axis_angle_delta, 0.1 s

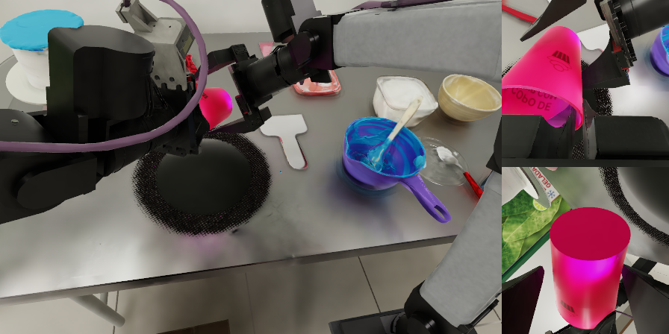R 377 -34 167, 27 73 -63, -63 -36 -69, 86. L 311 -24 187, 76 -54 -37, -50 -84 21, 7. Camera -15 -19 502, 59 -16 -79, -17 -98 8

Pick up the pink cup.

right position: 0.4 0.3 -1.5; rotation: -0.24 0.90 -0.36 2.8; gripper: 8.6
left position: 0.0 0.0 0.0; rotation: -0.55 0.19 -0.81 0.5; gripper: 0.0
